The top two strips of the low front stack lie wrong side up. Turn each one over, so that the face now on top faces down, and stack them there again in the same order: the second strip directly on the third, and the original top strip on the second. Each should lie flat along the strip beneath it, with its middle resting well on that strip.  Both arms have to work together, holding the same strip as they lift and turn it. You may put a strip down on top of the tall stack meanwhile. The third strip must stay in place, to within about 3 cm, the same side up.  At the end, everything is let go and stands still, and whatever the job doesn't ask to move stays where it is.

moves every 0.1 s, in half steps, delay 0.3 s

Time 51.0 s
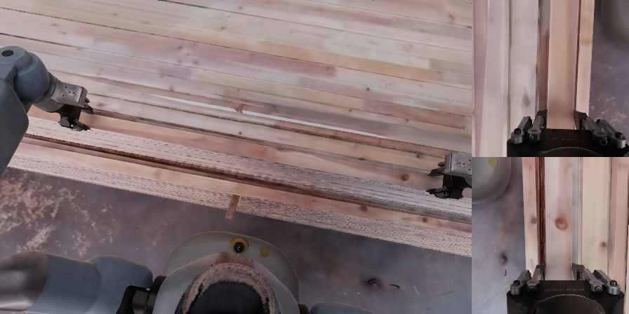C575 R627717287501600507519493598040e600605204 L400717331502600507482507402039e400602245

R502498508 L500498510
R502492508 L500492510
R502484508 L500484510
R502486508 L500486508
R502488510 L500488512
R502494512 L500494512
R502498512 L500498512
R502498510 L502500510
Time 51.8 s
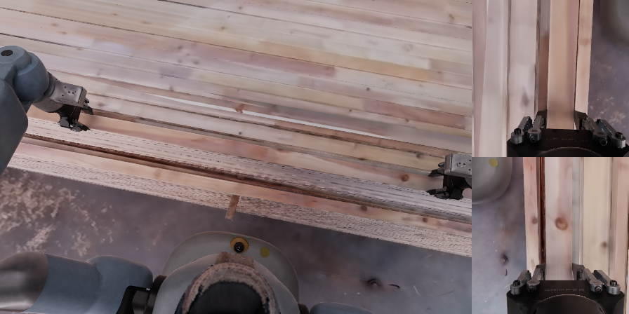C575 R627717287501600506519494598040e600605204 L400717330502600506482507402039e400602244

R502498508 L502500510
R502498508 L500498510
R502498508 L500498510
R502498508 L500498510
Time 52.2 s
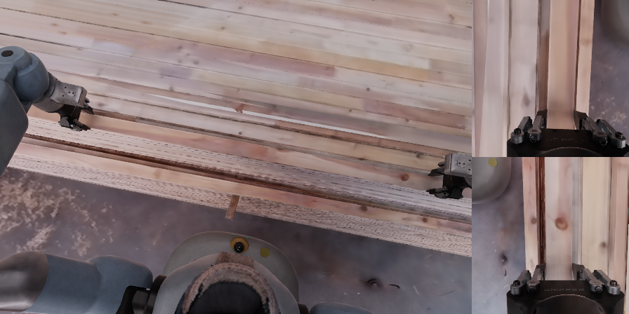C575 R627717287501600507519493598040e600605204 L400717331502600507482507402039e400602245

R502498508 L500498510
R502498508 L500498510
R502498508 L500498510
R502498508 L500498510
R502498508 L500498510
R502486510 L500486510
R502474510 L500474512
R503476514 L501476514
R504480522 L502482522
R504490518 L504492518
R502496512 L503498516
R502496512 L501498514
R502498510 L500498510
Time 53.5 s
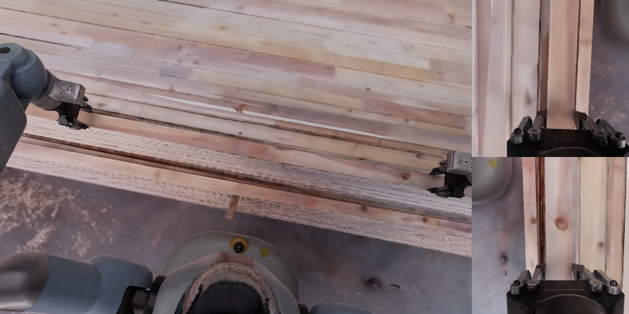C575 R627716288501600506519494598040e600605204 L400716331503600506482507402039e400602245

R502502508 L502500510
R501502506 L502502508
R501500506 L502500508
R501498506 L500498508
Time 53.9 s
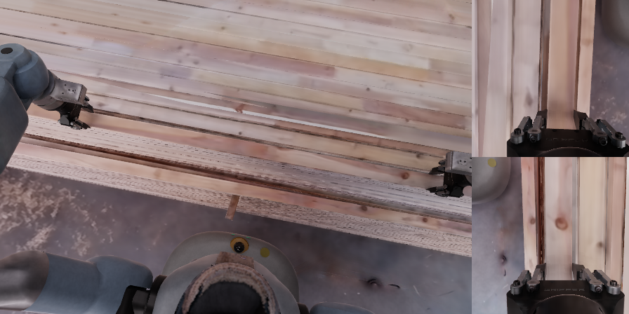C575 R627717288501600507519493598040e600605205 L400717332502600507482507402039e400602245

R501498506 L500498508
R501498506 L500498508
R501498506 L500498508
R501498506 L500498508
R501498506 L500498508
R501498506 L500498508
R501498506 L500498508
R501498504502500500517 L499498506502500500516
R500498500502500500517 L498498502502500500516
R500474502502500500516 L498474502502500500516
R498450502500500500507 L500450502502500500507
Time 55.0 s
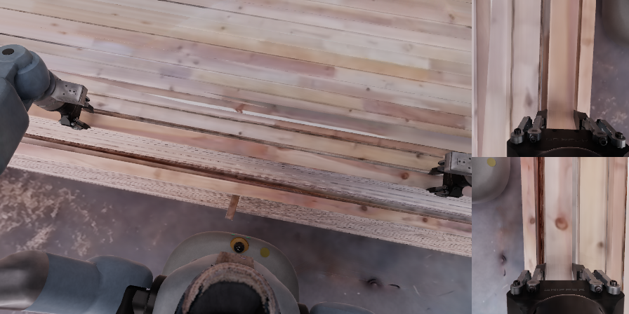C575 R627717288501600507519493598040e600605204 L400717332502600507482507402040e400602245

R498450480507500496496 L494450483508500500496
R493464453514500497500 L491464455514500499500
R484480440512500500500e491510396 L490476441512500498500e478500400
R486488452518498496500e493520393 L494484450518500496500e473510397
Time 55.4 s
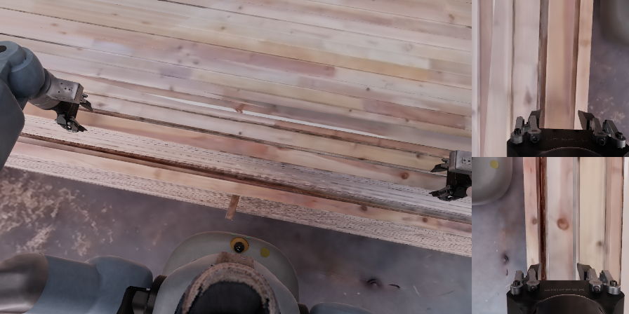C575 R627712287501600507519492598056e599605201 L400713330503600508482508402055e400602241

R486492462526498497500 L496490462525500495500
R488502480530500496500 L502500477531500492500
R491508496534500495500 L505506495535500491500
R492512500536498495500 L506510499535500491500
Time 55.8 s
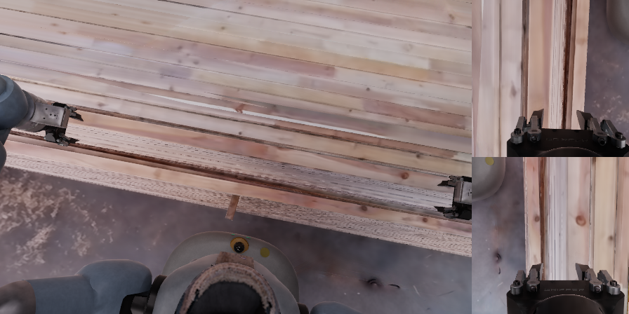C575 R626708277504598519519480596051e596606181 L397708321504598519482519404051e396602222

R492512502536498495500 L506510499535500493500
R492512502536500495500 L506510501535498493500
R492510502536500495500 L506510501535498491500
R492510502534500495494 L507508503535500491495e480550433
